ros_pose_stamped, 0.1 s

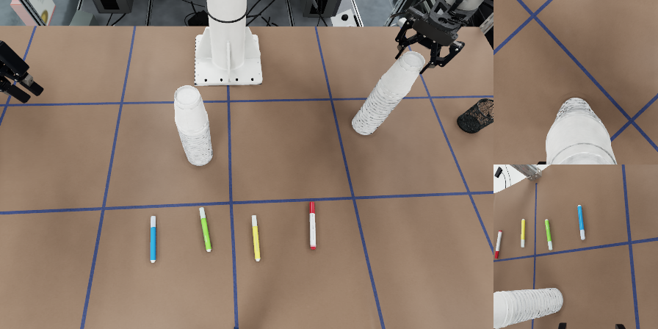R 442 -431 349, 22 49 -84, -5 -86 -51, 50. L 328 483 302, 1 0 -100, -72 -70 0, 71. Camera 840 -15 825, -41 7 -91, 6 100 5
right_pose: {position: {x: 0.4421, y: -0.4307, z: 0.3493}, orientation: {x: -0.959, y: 0.055, z: -0.101, w: 0.259}}
right_gripper: {position: 0.0501}
left_pose: {position: {x: 0.3280, y: 0.4829, z: 0.3023}, orientation: {x: -0.921, y: 0.388, z: -0.003, w: 0.001}}
left_gripper: {position: 0.0712}

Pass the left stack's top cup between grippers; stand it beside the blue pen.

right_gripper: {position: 0.0502}
left_pose: {position: {x: 0.3280, y: 0.4829, z: 0.2850}, orientation: {x: -0.922, y: 0.388, z: -0.001, w: 0.001}}
left_gripper: {position: 0.0716}
